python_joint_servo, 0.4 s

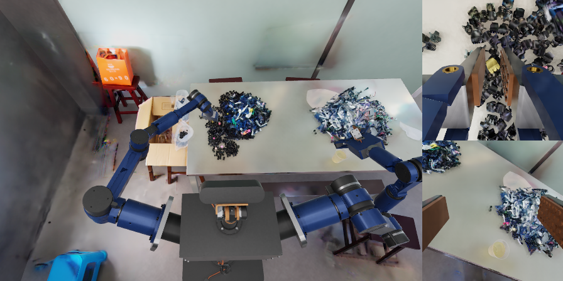R joints 86 -64 -146 84 121 -17, 321 -505 383, 80 -1 -60, 29 -87 40, 75. L joints 1 94 -26 91 -56 147, 647 41 31, 40 -10 -91, -26 -97 -1, 14. Camera -177 42 1191, 50 1 -86, -1 -100 -2
right.servo_j([1.503, -1.113, -2.552, 1.458, 2.109, -0.298])
right.gripper.move(0.075)
left.servo_j([0.012, 1.633, -0.454, 1.595, -0.981, 2.569])
left.gripper.move(0.014)

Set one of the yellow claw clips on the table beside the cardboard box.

left.servo_j([0.002, 1.621, -0.473, 1.593, -0.988, 2.565])
left.gripper.move(0.000)
